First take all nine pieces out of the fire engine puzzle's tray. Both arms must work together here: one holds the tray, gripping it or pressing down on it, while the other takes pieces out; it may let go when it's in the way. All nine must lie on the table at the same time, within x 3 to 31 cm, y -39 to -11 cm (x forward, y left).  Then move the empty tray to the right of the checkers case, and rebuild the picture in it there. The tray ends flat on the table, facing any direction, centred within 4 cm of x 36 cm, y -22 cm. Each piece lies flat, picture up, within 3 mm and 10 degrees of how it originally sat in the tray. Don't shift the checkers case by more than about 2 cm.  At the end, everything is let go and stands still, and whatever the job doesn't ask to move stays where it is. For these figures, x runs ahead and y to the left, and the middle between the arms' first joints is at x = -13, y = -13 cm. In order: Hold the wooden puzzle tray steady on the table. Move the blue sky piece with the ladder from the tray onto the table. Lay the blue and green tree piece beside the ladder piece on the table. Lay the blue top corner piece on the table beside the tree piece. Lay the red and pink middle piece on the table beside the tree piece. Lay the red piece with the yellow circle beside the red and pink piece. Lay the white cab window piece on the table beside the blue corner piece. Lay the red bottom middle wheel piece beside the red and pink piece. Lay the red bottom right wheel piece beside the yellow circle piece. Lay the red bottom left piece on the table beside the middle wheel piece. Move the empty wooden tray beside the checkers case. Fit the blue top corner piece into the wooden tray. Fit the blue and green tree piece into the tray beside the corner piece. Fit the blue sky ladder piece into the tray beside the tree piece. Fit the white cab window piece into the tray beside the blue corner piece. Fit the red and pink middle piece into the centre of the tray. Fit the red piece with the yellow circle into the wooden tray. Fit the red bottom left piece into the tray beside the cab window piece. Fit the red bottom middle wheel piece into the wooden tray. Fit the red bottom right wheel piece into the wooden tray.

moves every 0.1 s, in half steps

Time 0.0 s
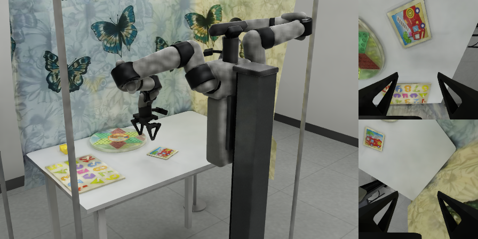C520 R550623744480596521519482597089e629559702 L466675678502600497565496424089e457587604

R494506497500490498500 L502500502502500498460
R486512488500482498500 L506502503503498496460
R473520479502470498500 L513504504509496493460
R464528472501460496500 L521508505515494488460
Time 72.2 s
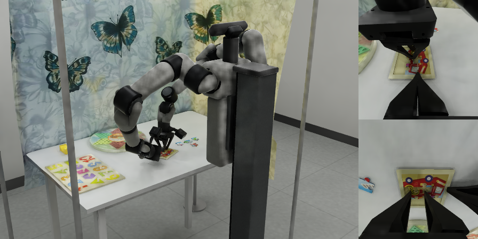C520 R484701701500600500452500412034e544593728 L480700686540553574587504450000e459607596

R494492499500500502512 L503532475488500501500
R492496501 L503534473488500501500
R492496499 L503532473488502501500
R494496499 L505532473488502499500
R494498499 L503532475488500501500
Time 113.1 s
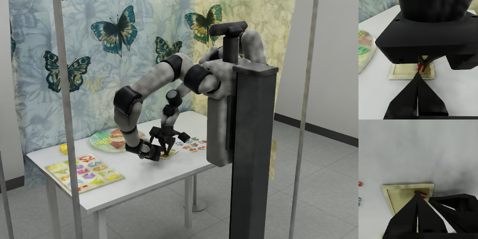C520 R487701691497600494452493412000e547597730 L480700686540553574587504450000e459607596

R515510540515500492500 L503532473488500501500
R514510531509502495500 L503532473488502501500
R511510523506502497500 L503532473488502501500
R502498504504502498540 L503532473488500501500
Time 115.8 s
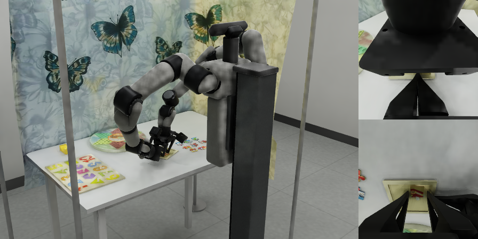C520 R485702692501600501452502412036e543596728 L480700686540553574587504450000e459607596

R507506493500498500482 L503532473488502501500
R508506497500498500490 L503532473488500501500
R508506501500500500495 L503532473488500501500
R508506501500500500495 L503532473488502501500
R508506499500500500495 L503532473488500501500
R508494499500498500505 L503532473488500501500
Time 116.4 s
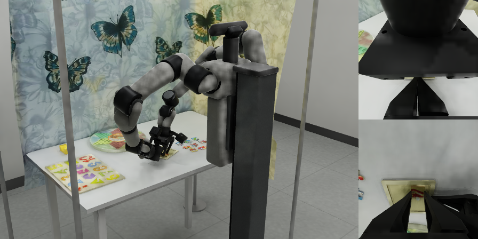C520 R485702691500600501452501412027e543596727 L480700686540553574587504450000e459607596

R508482499 L503532473488502501500
R508484499 L503532473488502501500
R503492506 L503532473488500501500
R504498503 L503532473488500501500
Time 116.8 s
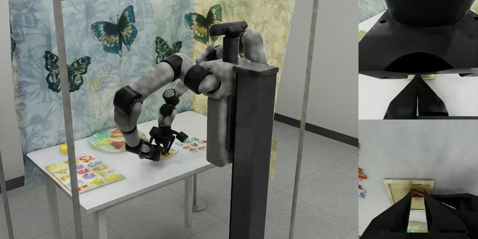C520 R486700691500600502453501412027e544595728 L480700686540553574587504450000e459607596

R506498501 L503532473488502501500
R506500501 L503532473488500501500
R504498501 L503532473488500501500
L503532473488502501500
L505532473488502499500
L503532473488500501500
R517494508500506498500 L503532473488500501500
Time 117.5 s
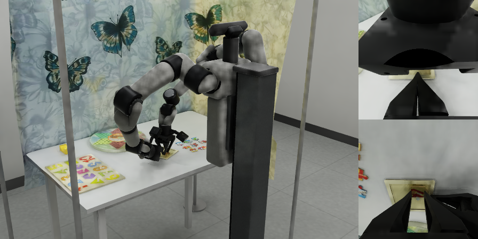C520 R486700691500600501453501412027e545594728 L480700686540553574587504450000e459607596

R534490518500512498500 L503532473488500501500
R551492536502518500500 L503532473488502501500
R564500547502520500500 L503532473488502499500
R568502546500522500500 L503532473488500501500
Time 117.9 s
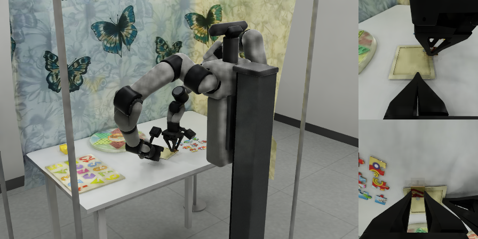C520 R497698697501600501443501418027e553590732 L480700686540553574587504450000e459607596

R540500529500514502500 L503532473488500501500
R540500527500514500500 L503532473488500501500
R548500530500518502500 L503532473488502501500
R567504540500520500500 L503532473488500501500
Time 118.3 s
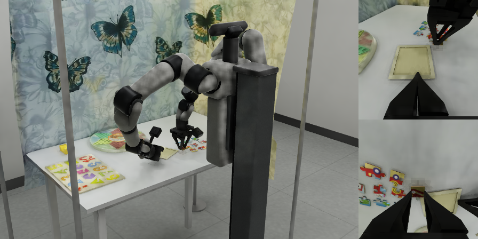C520 R507698702501600500434501425027e562587735 L480700686540553574587504450000e459607596

R544504533502514500500 L503532473488500501500
R538500530502514502500 L503532473488502501500
R548500530500516502500 L503534473488502501500
R567504540500520500500 L503532473488500501500
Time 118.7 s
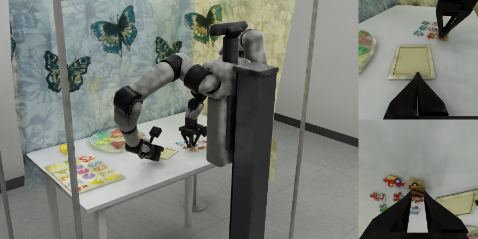C520 R517699708501600499426500433027e571584736 L480700686540553574587504450000e459607596

R542504533502514500500 L503532473488500501500
R538500528500512502500 L503532473488500499500
R548502530500516504500 L503534473488500499500
R564506543502520502500 L503532473488500501500
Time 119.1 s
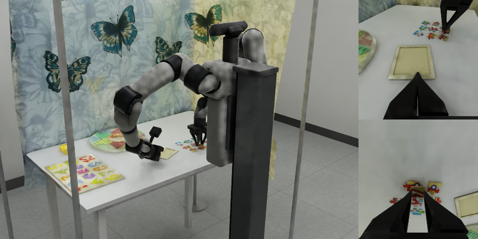C520 R528699713501600499419500441027e579581736 L480700686540553574587504450000e459607596

R544504531502514500500 L503532473488500501500
R527502523502510502500 L503532473488502501500
R527506521500508502500 L503532473488502501500
R535510522502508500500 L503532473488500501500
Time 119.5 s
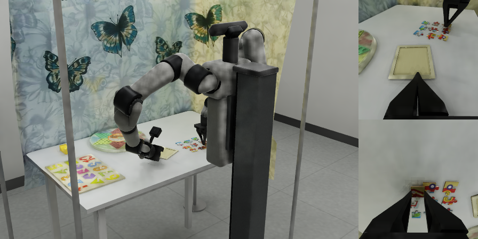C520 R534700717500600499415500448027e586579735 L480700686540553574587504450000e459607596

R528508519502508500500e536508500 L503532473488500501500
R520506516502506502500e534510500 L503532473488500501500
R513506508 L503532473488502501500
R508510499500502500500 L503532473488502499500
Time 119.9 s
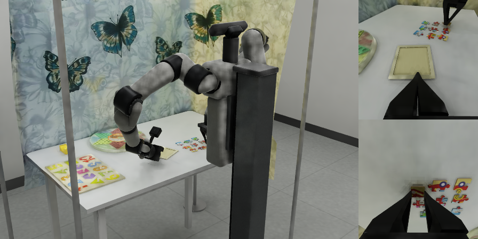C520 R538700721500600500413500451027e590580735 L480700686540553574587504450000e459607596

R506512499 L503532473488500501500
R504512501500502500500 L503532473488500501500
R501508506500502500514 L503532473488500501500
R500504504500502500514e508510501 L503532473488502501500
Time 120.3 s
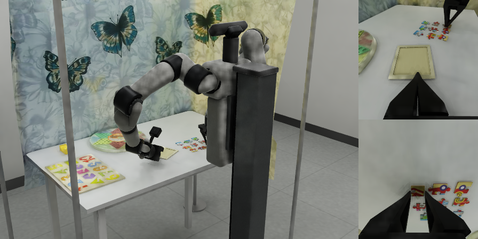C520 R538702720500600499412499452035e591581735 L480700686540553574587504450000e459607596

R501504506502500500510e508508501 L503532473488502501500
R503504506 L503534473488500501500
L503532473488500501500
L503532473488502501500
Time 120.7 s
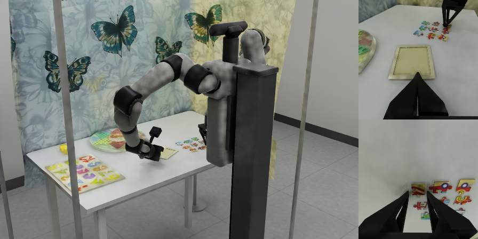C520 R538702721499600500412500453040e591582735 L480700686540553574587504450000e459607596

L503532473488502501500
R500492500 L503532473488500501500
R500482500 L503532473488500501500
R500484500 L503532473488500501500
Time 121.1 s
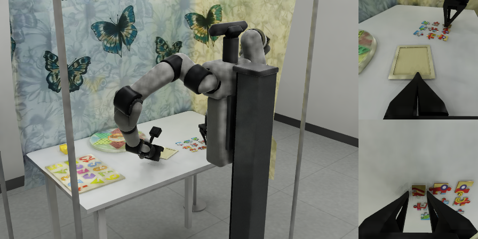C520 R539701720500600500412500452040e592581735 L480700686540553574587504450000e459607596

R499492504 L503532473488500499500
L503532473488502499500
L503532473488500501500
L503532473488500501500
L503532473488500501500
L503532473488502501500
L503532473488502501500
L503532473488500501500
L503534473488500501500
L503532473488502501500
L503532473488500501500
L503532473488500501500
R483492494500494500500 L503518488488502501500
R467484490500488500500 L500504502488502501500
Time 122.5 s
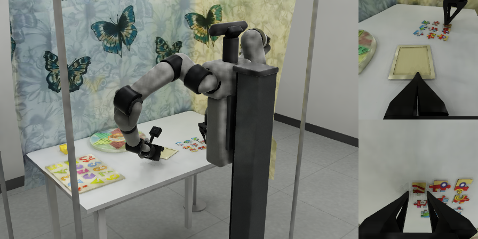C520 R537699721500600501413501450040e591581735 L480700687540555574587503450000e459607596

R440486483498480502486 L500496500490500501500
R429492477498476500486 L500490496494500501500
R427498479500478500492 L501486496
R458502487500488500500 L494488499
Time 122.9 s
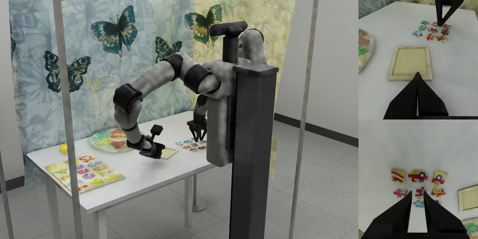C520 R523696718498600501422499438026e582582736 L481698687540556572587501451000e459605596

R460504483498486498500 L494486497
R447506482498482496500 L498480496
R423502477500478500500 L496474497
R453502480498486500500 L494484499
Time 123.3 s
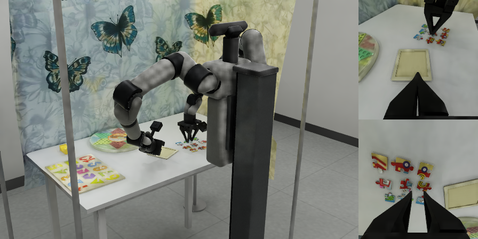C520 R512696715499600501430500429026e573585737 L481694687540556573587502451000e459601595

R461508481498486498500 L495488493
R448508484500482498500 L497484488
R425502477500478502500 L492478487
R451502476498484502500 L493486493
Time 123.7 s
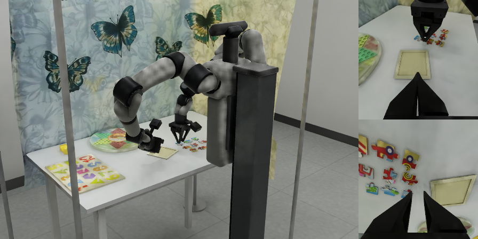C520 R502695712499600500438499421026e565588736 L480691686539557572587502451000e460598594

R466508484498488498500 L498494496
R467508490500488498500
R456504487500488500500
R464504482500488500500
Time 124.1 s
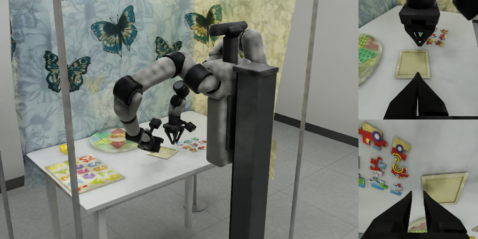C520 R495696710500600499445499417026e558590735 L480691685540557572587501451000e460598593

R473508491500492500500
R479506493500494500500
R485504494
R489506493500496500500
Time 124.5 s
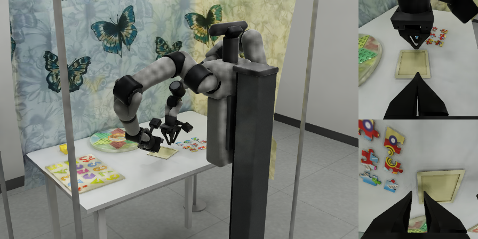C520 R492696709500600499448499415026e555591734 L480691685540557572587501450000e460597593

R489508495500494500500
R487510496
R485508494500496500500
R487508494
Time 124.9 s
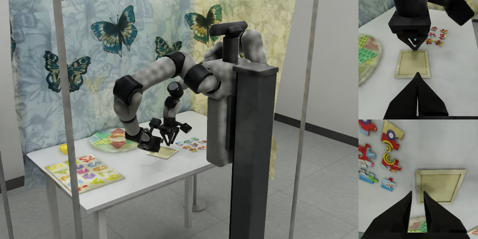C520 R490697709500600500450500414026e553593733 L480691685540557572587501450000e460597593

R487508494498496502500
R491508495
R496506497
R495504495
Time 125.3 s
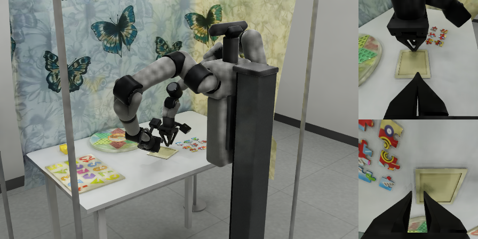C520 R489698709500600500451500413026e552593733 L480691685540557572587501450000e460597593

R495502495
R495502495
R495502495
R496502497
hold
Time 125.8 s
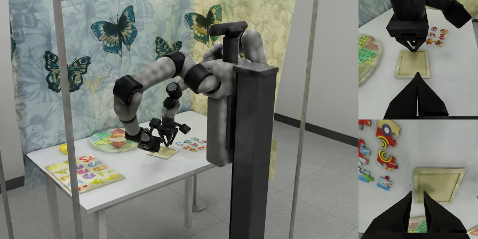C520 R489698708500600500451500413026e552594733 L480691685540557572587501450000e460597593

hold
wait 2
R500508504
R501516508
R503518506
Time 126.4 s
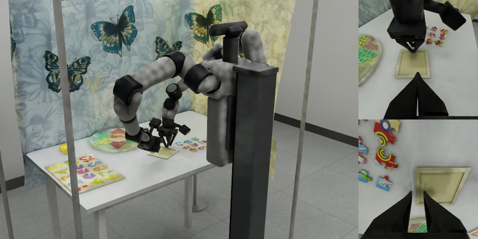C520 R488700710499600500451500413026e552595732 L480691685540557572587501450000e460597593

R502518500
R501516496
R502514498
R502508500
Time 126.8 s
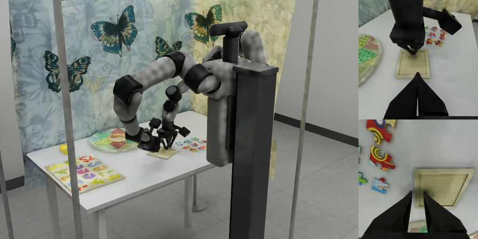C520 R488702709499600499451499413026e551597732 L480691685540557572587501450000e460597593

R502504502
R504504501502498498474
R504504501502498498474
R504504501500500498488
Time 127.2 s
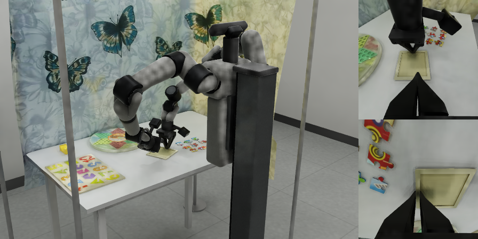C520 R488702709499600499452499412008e551596732 L480691685540557572587501450000e460597593

R506504503500500500493
R506504503502500498493
R504504501502500498493
R504490501
R504476503
R504480503
R502486502
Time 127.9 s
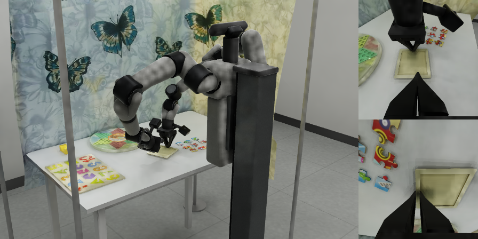C520 R488700710500600500452500412008e551595732 L480691685540557572587501450000e460597593

R500492498
R500492496
R500492496
R500492496
R498496498
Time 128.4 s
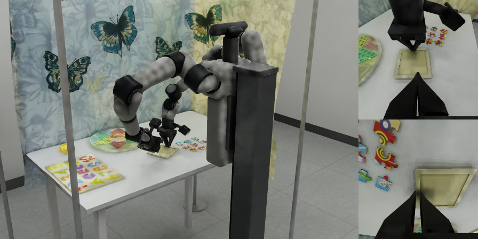C520 R488700709500600500452500412008e552595732 L480691685540557572587501450000e460597593

hold
hold
R507490509500504502493 L500486500500504500500
R514484518500508502493 L500472500500506500500
R525486543500516500493 L505464524500510500500
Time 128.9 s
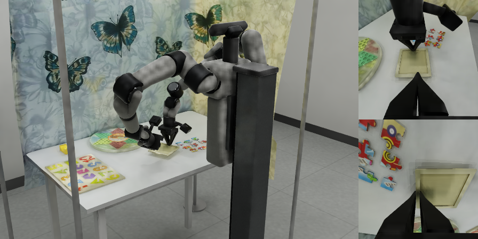C520 R491697711500600499450499414008e554593733 L481688686543558570585501448000e460595593

R536492560500522500493 L513464543500514500500
R536496560500520500493 L518466548502514500500
R531498559500520502493 L520474564504514500500
R525498559500520502493 L517490570502516500500
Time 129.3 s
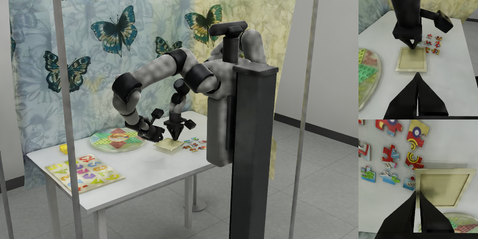C520 R497696723500600500439500421008e561590736 L484683695549558565580500440000e459596596

R528498567500520500493 L518492578502516500500
R518500546500514500493 L513496553502510500500
R514500551500514502493 L511498553502510500500
R511500557498518502493 L506504564500514500500
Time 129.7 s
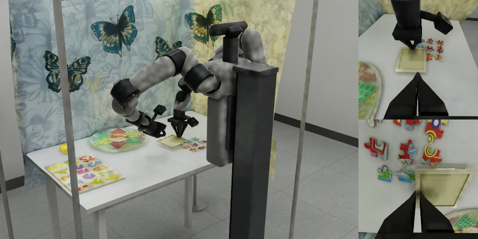C520 R502696733501600500431500428008e565589737 L485683706555558560574500433000e456603604

R515500575500522502493 L506500582502516502500
R511500555500516502493 L509494559504512500500
R506504546498514500493 L507500554502510500500
R501506554498518500493 L498506563500514500500
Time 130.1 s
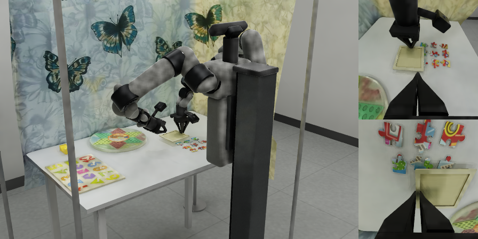C520 R504696746501600501422501437008e568589737 L486683718560558555568499427000e455610613

R499506571500520502493 L498504579502516502500
R497504541498512502493 L507496560504512501500
R492510529498510502493 L505504554502510500500
R484514532496512502493 L494512563500514500500
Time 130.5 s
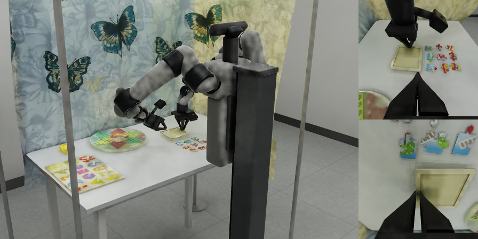C520 R505697756501600501416501445008e567591738 L485685730564558550561499421000e455616624

R481516545498514502493 L489512578502514500500
R489512528498510502493 L507502556504512500500
R490514503 L509508543504512500500
R489514495498502502493 L499520538504512500500
